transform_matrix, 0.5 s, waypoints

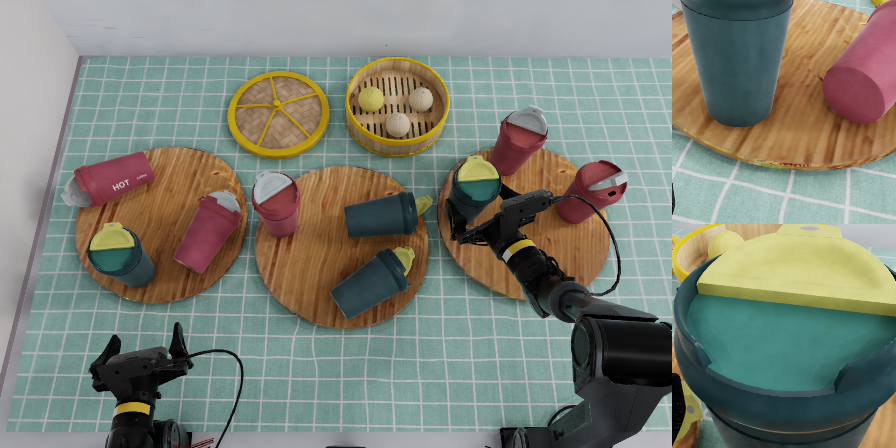R 426 -239 114, 90 32 -30, 33 -94 -2, 99. L 164 332 104, 90 15 -40, 20 -98 7, 100. Camera 6 1 969, 39 2 -92, 2 -100 -1
right matrix: 0.291 0.333 0.897 0.426 0.078 -0.943 0.325 -0.239 0.953 -0.024 -0.300 0.114; gripper: 0.099
left matrix: 0.378 0.195 0.905 0.164 0.138 -0.978 0.153 0.332 0.915 0.067 -0.397 0.104; gripper: 0.100

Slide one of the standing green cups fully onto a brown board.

right matrix: 0.298 0.326 0.897 0.442 0.086 -0.945 0.314 -0.234 0.951 -0.016 -0.310 0.107
left matrix: 0.378 0.195 0.905 0.164 0.139 -0.978 0.153 0.332 0.915 0.068 -0.397 0.105
